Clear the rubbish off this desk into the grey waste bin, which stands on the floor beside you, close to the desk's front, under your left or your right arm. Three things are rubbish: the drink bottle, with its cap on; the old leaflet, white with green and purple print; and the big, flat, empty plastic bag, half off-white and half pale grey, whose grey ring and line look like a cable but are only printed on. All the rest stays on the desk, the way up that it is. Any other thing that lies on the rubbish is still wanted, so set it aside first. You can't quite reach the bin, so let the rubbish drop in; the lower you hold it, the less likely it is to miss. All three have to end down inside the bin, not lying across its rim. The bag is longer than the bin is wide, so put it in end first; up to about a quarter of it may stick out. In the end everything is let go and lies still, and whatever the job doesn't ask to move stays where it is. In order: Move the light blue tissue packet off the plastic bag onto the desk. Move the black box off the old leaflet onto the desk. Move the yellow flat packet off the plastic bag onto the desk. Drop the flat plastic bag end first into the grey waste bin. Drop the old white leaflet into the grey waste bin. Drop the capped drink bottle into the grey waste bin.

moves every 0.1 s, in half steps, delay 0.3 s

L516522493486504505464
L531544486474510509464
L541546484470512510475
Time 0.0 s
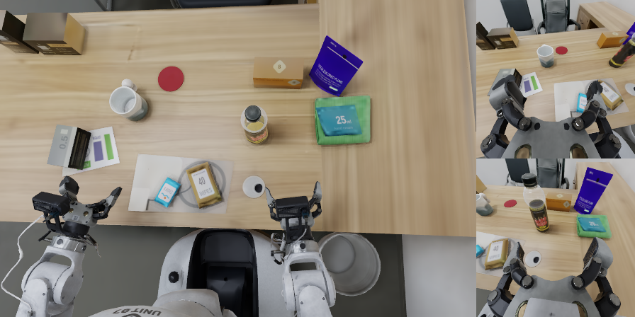C580 R519686268485528595599504515121e536658129 L391680271515523596598507483120e371655130

L541546484471512512494
L541546486471512512500
L539546486470512510500
L539546486470512510500
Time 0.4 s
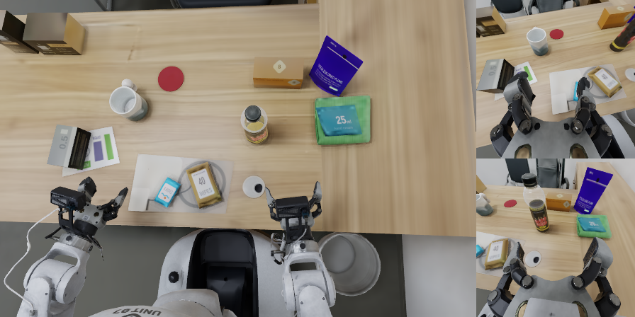C580 R519686268485528595599504515121e536658129 L397689268519541589597509476085e369657133

L539548486469512512500
L541548486469512512500
L541546488470512510500
L526526495484508505500
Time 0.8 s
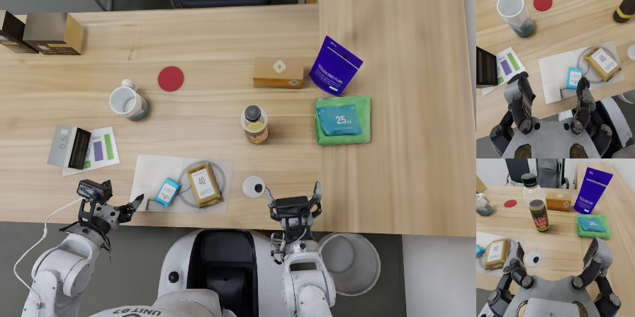C580 R519686268485528595599504515121e536658129 L404701264521562576594510466085e368662140

L524522497486506505500
L523532489480506507500
L528530493482508507500
L516516497490504503500
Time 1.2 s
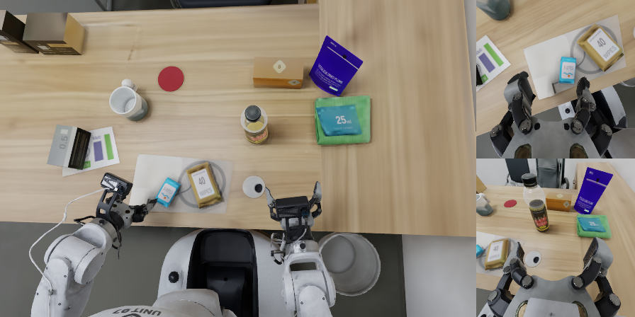C580 R519686268485528595599504515121e536658129 L410709261521575562591509458085e369667149

L514514497492504502500
L512516493490504503500
L514516495490504503500
L512512497492504502500
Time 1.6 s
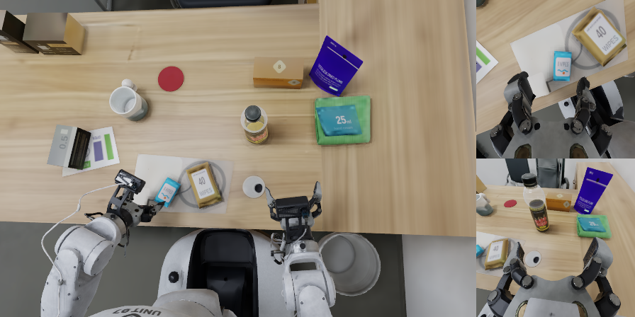C580 R519686268485528595599504515121e536658129 L414714259521582553589507454085e371670155

L512512497492504502500e495506522
L510512495492502502500e493504522
L508512496492502504500
L508510498494504502500
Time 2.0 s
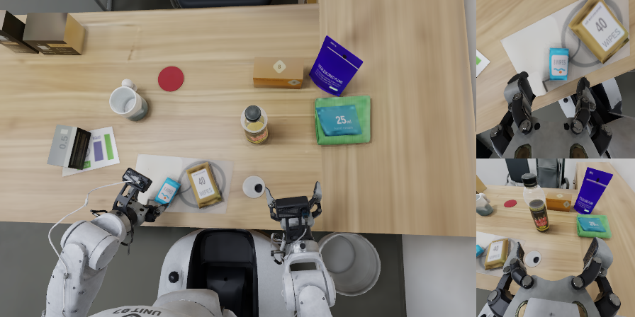C580 R519686268485528595599504515121e536658129 L416717258520586547587506452085e372671159

L506506500
L502502500
hold
hold
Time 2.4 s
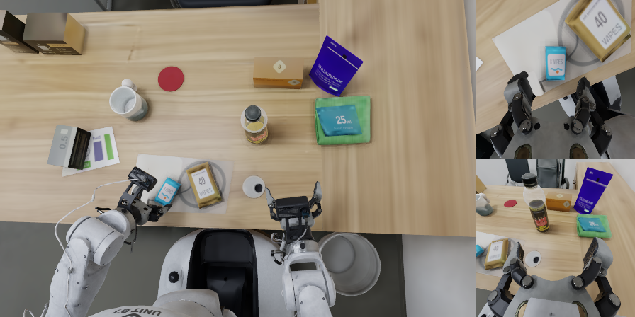C580 R519686268485528595599504515121e536658129 L418719257520588543586505450085e372672162

L504522508
L509540516
L509544516
L507526510
L504520508
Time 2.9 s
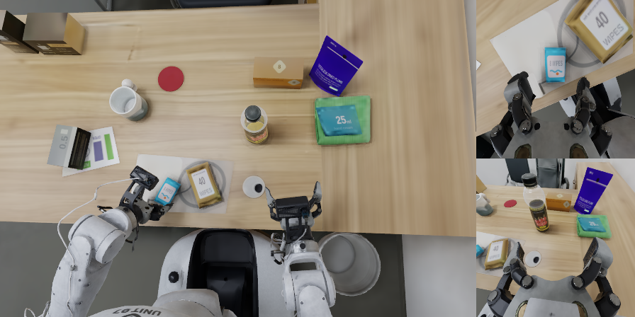C580 R519686268485528595599504515121e536658129 L418722258520588543586505450085e372672163

L507520510
L505522510500498502500
L504516508
L504514506e493500512
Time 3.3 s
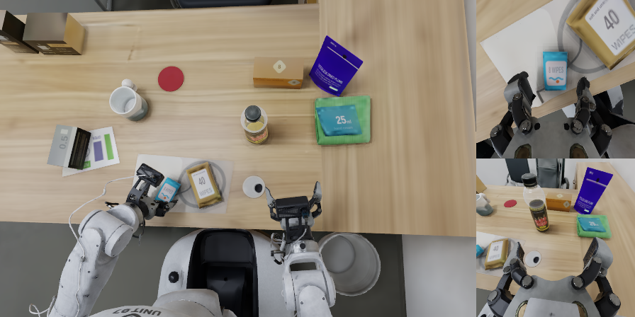C580 R519686268485528595599504515121e536658129 L420727261520588543586505450085e373673164

L504514506e491500513
L502514506
L502514508
L502510506
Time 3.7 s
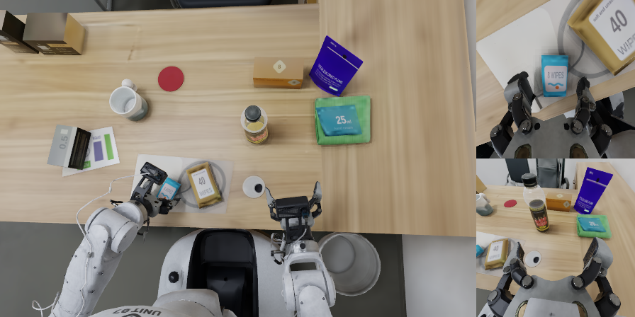C580 R519686268485528595599504515121e536658129 L421731262519588543587505451085e374673166

L502504502500500500460
L502500500500500500460
L500498502500500500460
L500498502500500500460
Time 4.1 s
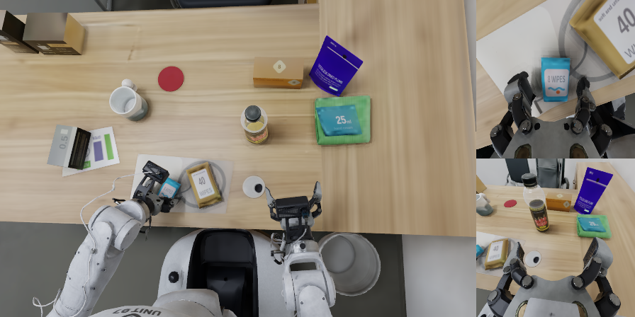C580 R519686268485528595599504515121e536658129 L421733263519588543587506451079e373674167

L500500500500500500460
L500500500500500500460
L500500500500500500460
hold
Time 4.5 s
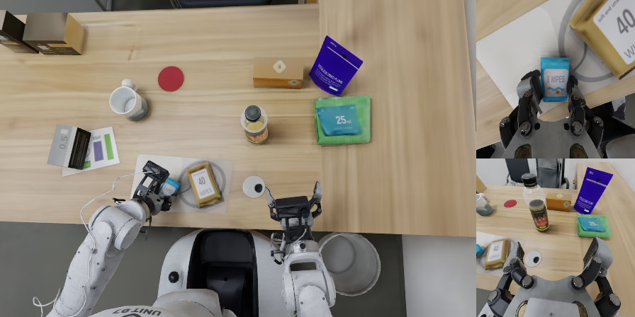C580 R519686268485528595599504515121e536658129 L421733263519588543587506450046e373674167

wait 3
L503458514
L503418528
L505428562504498498490
L502468576504496498490
L500490578
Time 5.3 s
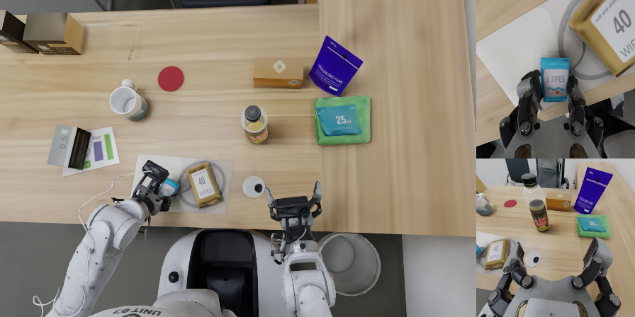C580 R519686268485528595599504515121e536658129 L421729263518589541587505450046e374674170

L501494550500496500490
L501496552
L501500562500496500490e499494562
L500498578502494500490e502490574
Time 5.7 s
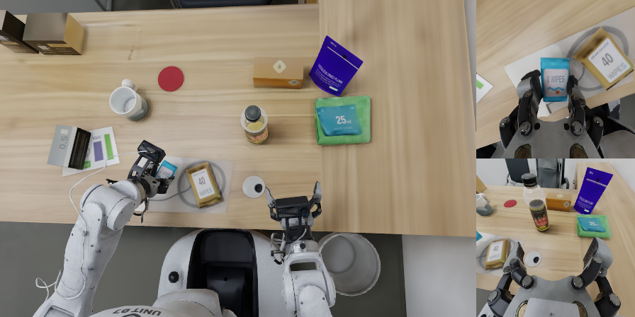C580 R519686268485528595599504515121e536658129 L422722276519588543588505452046e377675181

L497498554
L501498552
L503498564500496500490
L502496578
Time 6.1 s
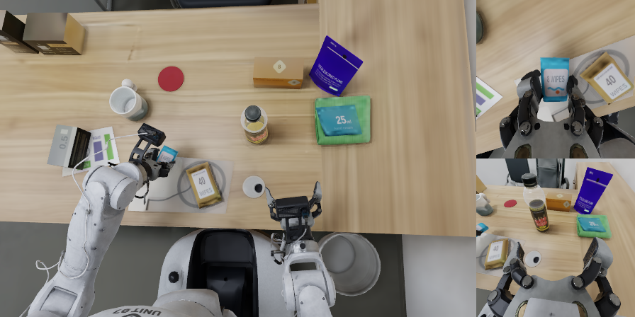C580 R519686268485528595599504515121e536658129 L422722288517588544589505455046e379674192

L501496552
L501496552500496500490
L503500564500494500490
L502496576e512470567
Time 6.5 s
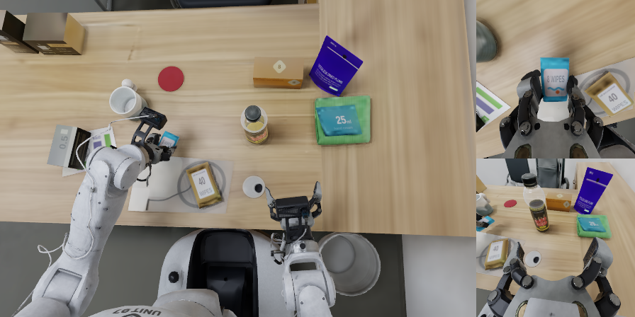C580 R519686268485528595599504515121e536658129 L422722300516588544590505456046e382672202

L499496550e500476546
L496512536500496502490
L498530530
L501532526500496500490
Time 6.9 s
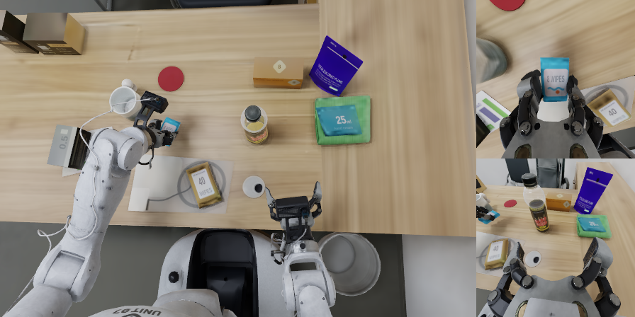C580 R519686268485528595599504515121e536658129 L423722311516588544591505459046e385668211

L501524522
L501520518
L499512512500498500490
L498510506
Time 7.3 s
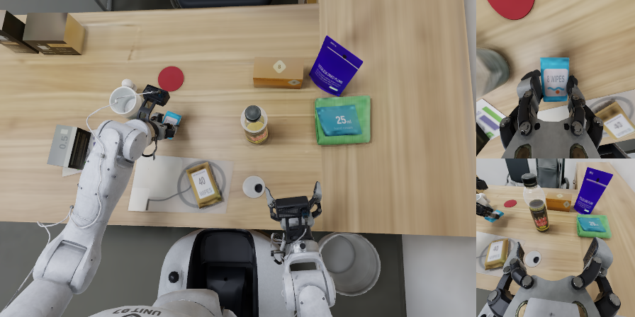C580 R519686268485528595599504515121e536658129 L423727317514588545592505461046e386665216

L498512504
L498514502
L500514502
L500514502
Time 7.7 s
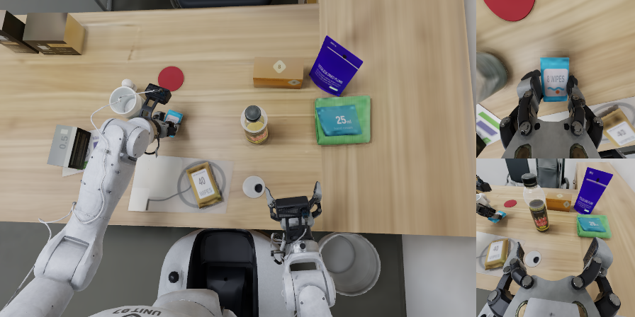C580 R519686268485528595599504515121e536658129 L423730319514588545592505462046e388664218

L500510500
L500504500
hold
hold
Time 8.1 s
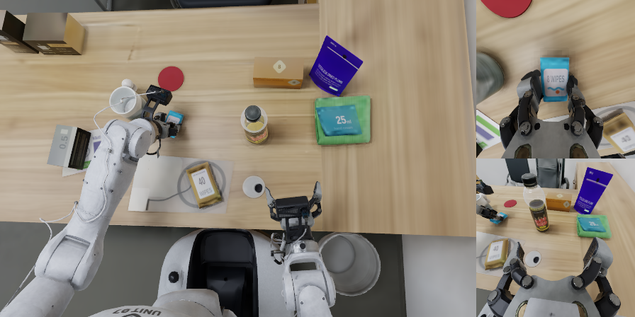C580 R519686268485528595599504515121e536658129 L423732319514588545592505462046e388664218

hold
L500500500500500502536
L500500500500500502536
L500500500500500500531
L498500500500500500512
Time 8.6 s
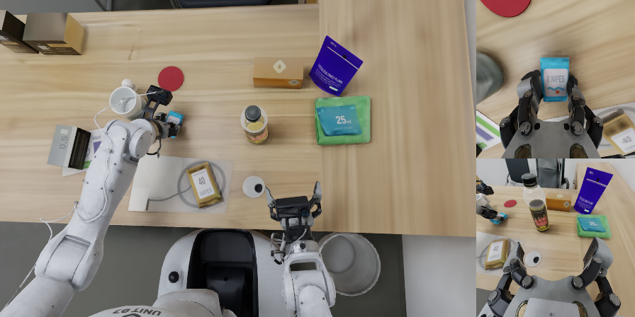C580 R519686268485528595599504515121e536658129 L423733319514588545592505462047e388664218

hold
hold
hold
hold
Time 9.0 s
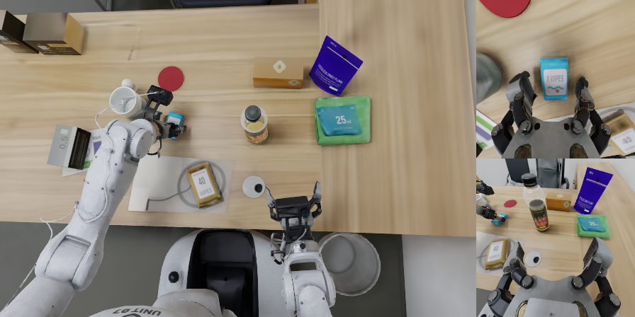C580 R519686268485528595599504515121e536658129 L423733319513588545592505462080e388664218

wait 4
L493458482
L484416465
L458412462504496498528
L434432459506494498527
L420462462506492500518
L426478470504494500500
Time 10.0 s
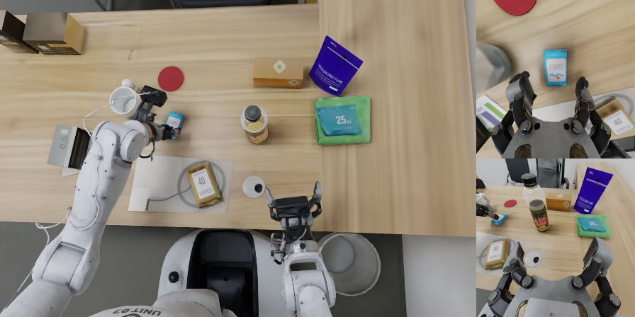C580 R519686268485528595599504515121e536658129 L420723314513588545592505462085e384666214

L431486474502494498500
L455492484e457498478
L455492482504496500500e453496476
L443488479504496502500
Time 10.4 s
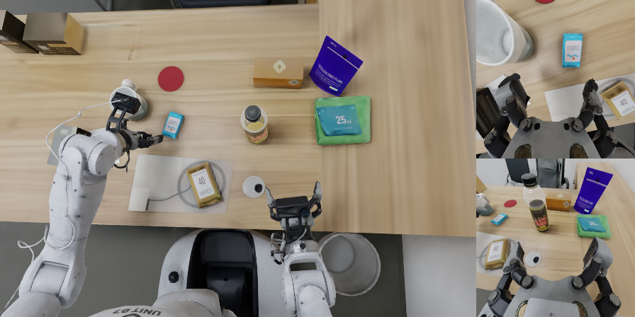C580 R519686268485528595599504515121e536658129 L406714308512587548594505466108e374669205

L429486476504494500500
L455492484
L455492484502496500500
L445488479504496500500e450486471
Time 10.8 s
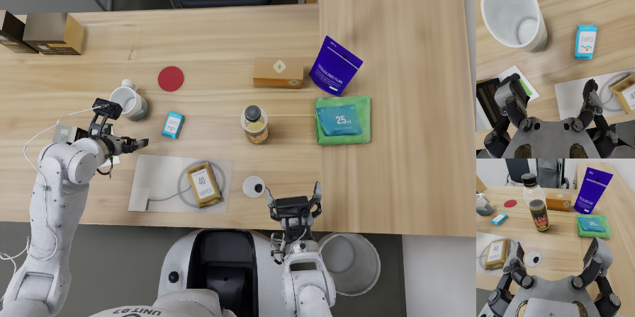C580 R519686268485528595599504515121e536658129 L395712304512586551595506469108e366668200

L427486476504494500500e438480461
L451492483
L453492484502496500500
L445488479504496500500
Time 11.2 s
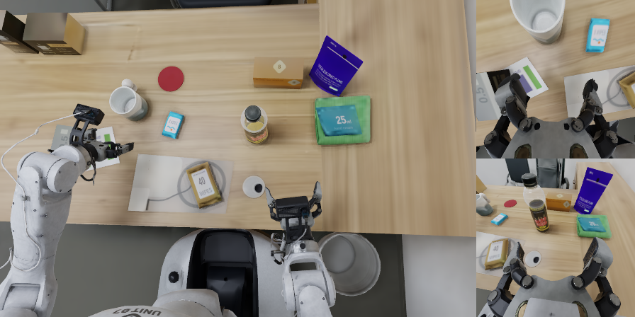C580 R519686268485528595599504515121e536658129 L385709300511584553596505472108e359667194

L427486476504494502500e452476458
L455492482e459478474
L451494485502496500500
L443494483504496498500
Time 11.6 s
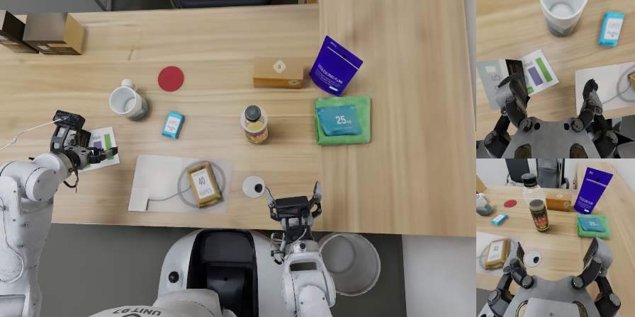C580 R519686268485528595599504515121e536658129 L374707297510583555596506474108e351664188

L423492480504494500500
L451496485
L449502491502496500500e477482479
L441508491504496500500e477480477
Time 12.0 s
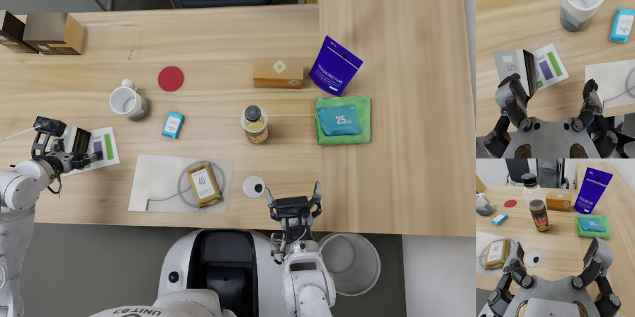C580 R519686268485528595599504515121e536658129 L363705294509582557597505477108e345660182

L423512490502494502500
L449510491
L458510496502494500500
L464512500
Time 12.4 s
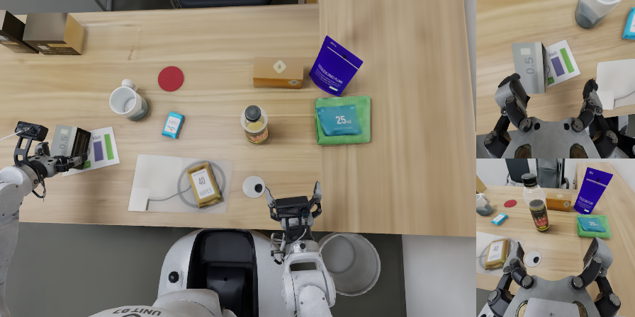C580 R519686268485528595599504515121e536658129 L352705292508580559598506479108e341657178

L464514498
L470510500502498500500
L476510499
L480510497
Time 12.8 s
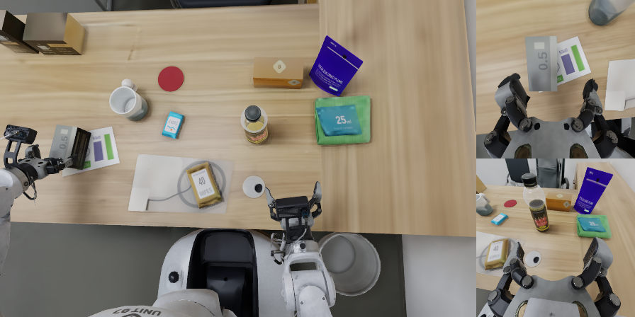C580 R519686268485528595599504515121e536658129 L344707291506580560598506482108e340656176

L482508499500498500500
L484506499
L484506499
L484506499500498498500
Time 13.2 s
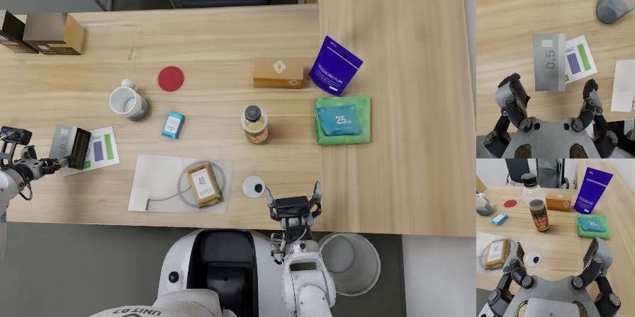C580 R519686268485528595599504515121e536658129 L339708292506579561598506482108e339656175

L490504501
L496502500
hold
hold
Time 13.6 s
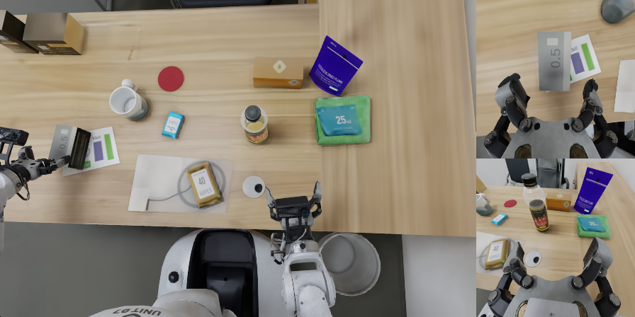C580 R519686268485528595599504515121e536658129 L337709291506579561598506483108e339655175

hold
L501520514
L501538526
L505530518
L505526518
L503528522
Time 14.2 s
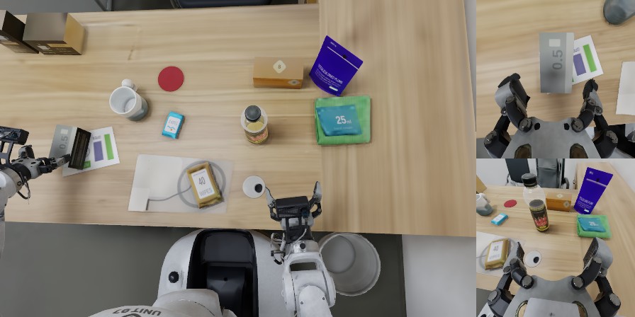C580 R519686268485528595599504515121e536658129 L336711293506579562599506484108e339656177

L507532520500500502500
L505518512
L504514508
L501514510
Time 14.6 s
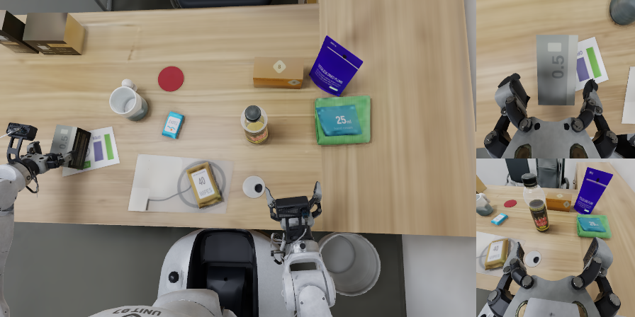C580 R519686268485528595599504515121e536658129 L337717297506579561598506484108e341657181

L503516510
L505516510
L505514510
L504514508
